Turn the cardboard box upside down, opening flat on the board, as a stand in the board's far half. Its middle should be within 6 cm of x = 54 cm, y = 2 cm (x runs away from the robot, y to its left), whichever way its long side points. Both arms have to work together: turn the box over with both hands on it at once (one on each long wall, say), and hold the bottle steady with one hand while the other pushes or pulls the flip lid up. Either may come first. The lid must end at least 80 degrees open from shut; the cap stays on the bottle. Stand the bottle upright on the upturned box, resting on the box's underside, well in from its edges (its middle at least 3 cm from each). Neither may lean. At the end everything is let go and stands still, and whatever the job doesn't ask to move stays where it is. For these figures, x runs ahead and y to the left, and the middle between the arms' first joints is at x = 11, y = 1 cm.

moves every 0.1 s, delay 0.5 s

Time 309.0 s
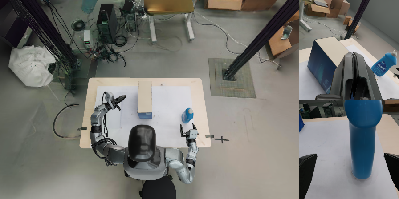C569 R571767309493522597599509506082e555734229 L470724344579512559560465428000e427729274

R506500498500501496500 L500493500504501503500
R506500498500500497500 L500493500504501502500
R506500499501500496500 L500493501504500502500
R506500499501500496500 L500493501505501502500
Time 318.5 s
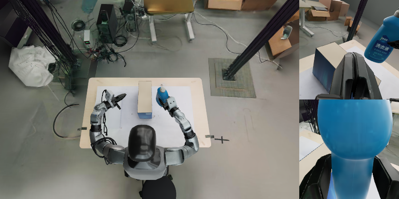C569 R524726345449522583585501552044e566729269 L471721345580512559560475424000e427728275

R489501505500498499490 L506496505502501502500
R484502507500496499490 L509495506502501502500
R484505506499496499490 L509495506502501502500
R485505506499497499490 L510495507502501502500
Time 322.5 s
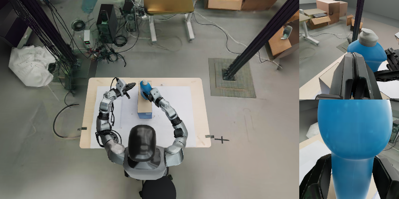C569 R497729358434522572574501567044e550728287 L486711358581516556558497418000e436719292

R495500498 L504497500
R495500498 L504497500
R496500498 L503497500
R496500498 L501498500
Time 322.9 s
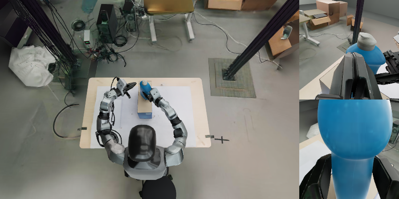C569 R497730359434521572574501567044e550728287 L487710359581516556557498418000e436719292

R497500499
hold
hold
hold
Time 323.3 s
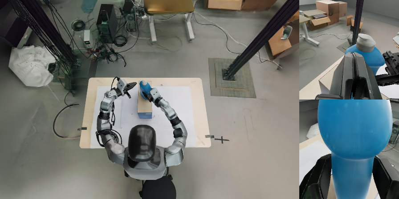C569 R497730359434521572574501568044e550728287 L487710359581516556557499418000e436719293

hold
L503501503
L506502506
L507503508
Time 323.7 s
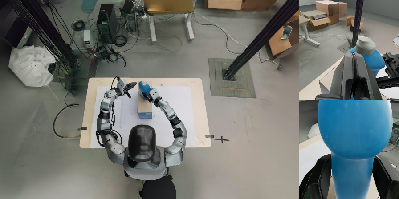C569 R496730358433521571573501569044e550728287 L487710359581515556557499418000e436719293

L506504508
L506505508
L507505508
L508503507
L509501506
L509498504
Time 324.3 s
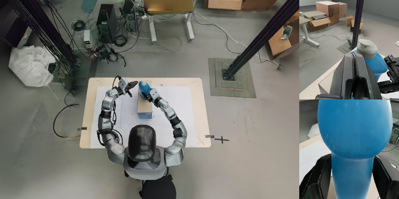C569 R496730358433521571573501569044e550728287 L489710361581515556557499418000e438718294

L509497503
L509496501
L509496500
L508494497
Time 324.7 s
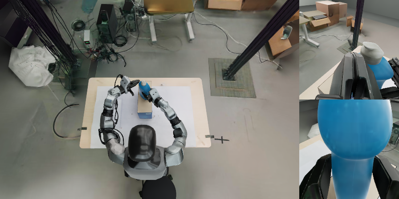C569 R496730358433521571573501569044e550728287 L492711363581515556557499418000e441718296

L507492495
L507492493
L508491491
L509492489
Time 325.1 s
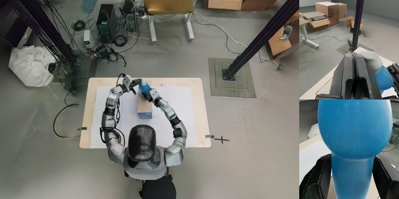C569 R496730358433521571573501569044e550728287 L495709365581515556557499418000e443717297

L510493489
L509494490
L508496490
L509497489
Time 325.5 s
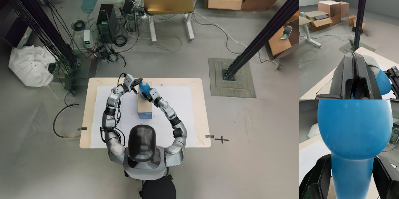C569 R496730358433521571573501568044e550728287 L496708364580516558559501419000e443716298

L508500489
L508501490
L508500490
L505500491
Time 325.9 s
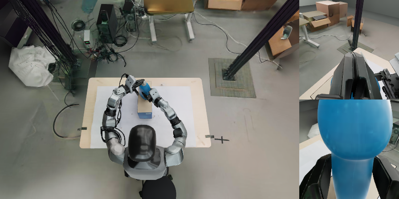C569 R496730358433521571573501568044e550728287 L500706361581516557558501418000e444716298

L502499491
L496498494
L492497495
R500500499 L489497497
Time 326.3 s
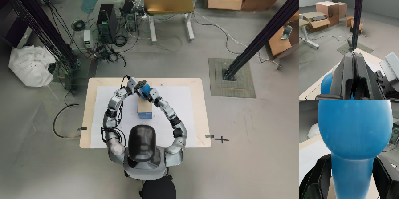C569 R496730358433521571573501568044e550728287 L502705358581516557558501418000e444717298

R501501499 L489497496
L489497496
L489498495
R501502500 L489498495
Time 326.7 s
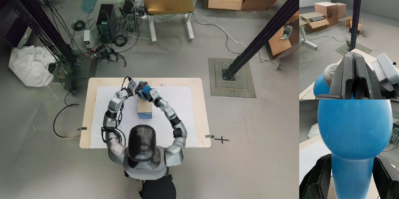C569 R496730358433521571573501568044e550728287 L503704356581515557557501418000e444718298

R501502500 L490499495
L493499496
R501502500 L494500496
R500502500 L493500496
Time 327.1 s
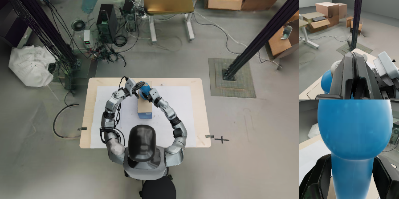C569 R496730358433521571573501569044e550728287 L499702355581515557558501418000e442717297

R500502500 L492500496
R500502500 L493501496
R500502500 L493501496
R500502500 L494501496
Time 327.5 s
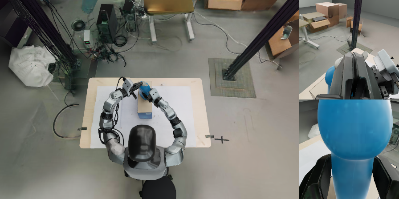C569 R496730358433521571573501569044e550729287 L497701354581515557557501418000e440717296

R500502500 L494500496
R500502500 L495501496
R500502500 L494501497
R500502500 L494501497
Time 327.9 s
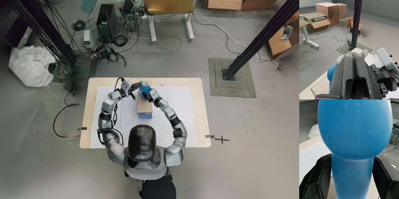C569 R496730358433520571573501569044e550729287 L494701353581515557557501418000e438716295

L494501497
L495502497
L495502497
L495501497
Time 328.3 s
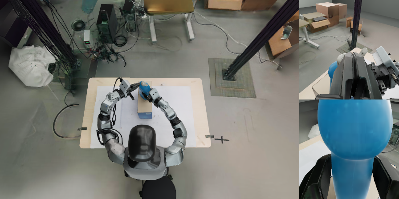C569 R496730358433520571573500569044e550729287 L493700352581515557557501418000e437716294

L494501497
L495501497
L495501497
L496502498
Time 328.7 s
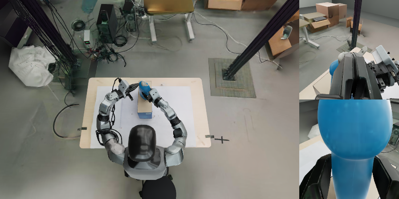C569 R496730358433520571573500569044e550729287 L491700351581515557557501418000e436716294

L497502498
L498503499
L498502499
L498502499
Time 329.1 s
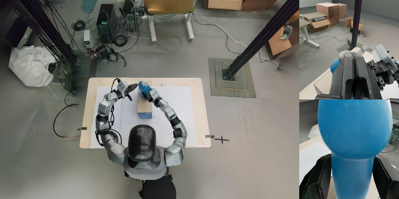C569 R496730358433520571573500569044e550729287 L490699351581515557557501418000e435716293

L498502499
L499502499
hold
hold
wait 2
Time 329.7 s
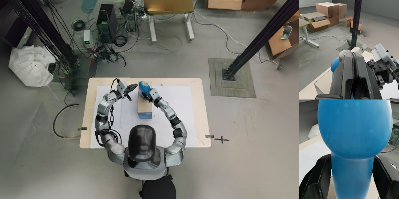C569 R496730358433520571573500569044e550729287 L489700350581515557557500418000e435716293

R500501500500500500539
R500501500500500500539
R500499500501499500533
R498489500503499502514
R498490501503499501500
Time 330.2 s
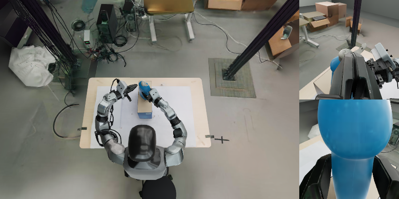C569 R496730358433520571573500569044e550729287 L489700350581515556557500418000e435716293

R499493501
R500495501
R501497501
R505491496
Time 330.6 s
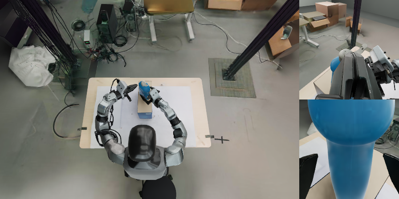C569 R496733358433523571573501568081e550729287 L489700350581515556557500418000e435716293

R509485491
R511482487
R510483486
R510483486
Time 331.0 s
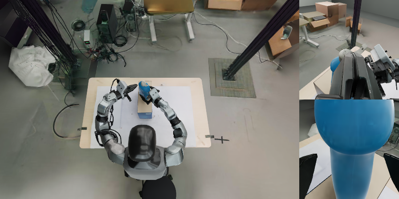C569 R496732358433522571573500569082e550729287 L489700350581515556557500418000e435716293

R510482486
R511483487
R511483487
R511483487
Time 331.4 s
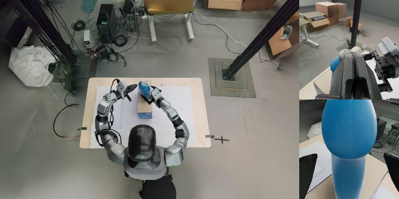C569 R499726356433521571573498569082e553727286 L489700350581515556557500418000e435716293

R511483487
R511483488
R511482488
R508488492
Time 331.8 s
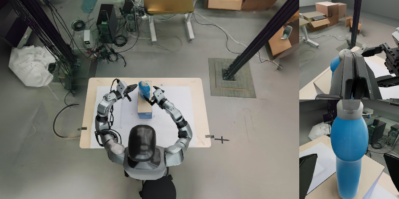C569 R502719351433520571572498569082e557725285 L489700350581515556557500418000e435716293

R504496496
R502501500
R502502501
R502503501
